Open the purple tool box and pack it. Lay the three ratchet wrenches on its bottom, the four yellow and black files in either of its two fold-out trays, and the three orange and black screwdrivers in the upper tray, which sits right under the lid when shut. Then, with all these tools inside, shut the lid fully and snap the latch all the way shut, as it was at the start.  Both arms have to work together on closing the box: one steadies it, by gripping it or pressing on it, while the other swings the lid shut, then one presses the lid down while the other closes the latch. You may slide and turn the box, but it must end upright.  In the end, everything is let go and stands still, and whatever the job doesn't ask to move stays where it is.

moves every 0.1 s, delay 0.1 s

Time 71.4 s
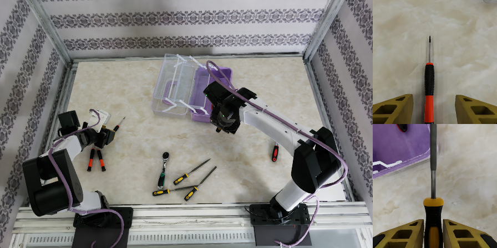C561 R520710368494596529587519455016 L413730370533571561588499453035

R467491549505486514490
R465492552506486515490
R464492553507486515490
R463494554508486516490
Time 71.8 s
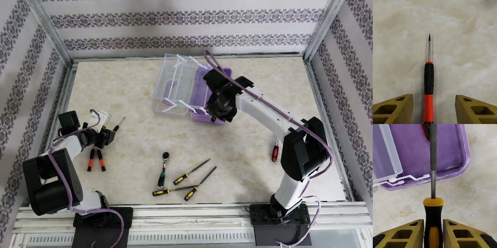C561 R516710377486595528589524461016 L413730370533572561588499453035

R463496555508486516490
R470496543508488514490
R471496542508489513490
R472495539508489513490
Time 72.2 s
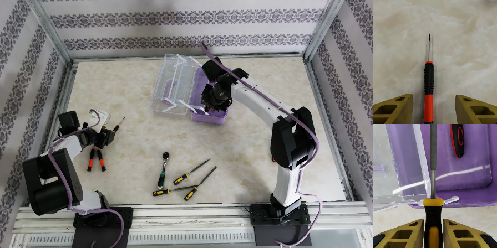C561 R510711388477593529590532469016 L413730370533572561588499453035

R472494542508490513490
R477495536508492512490
R479495532507492511490
R479494530507492511490
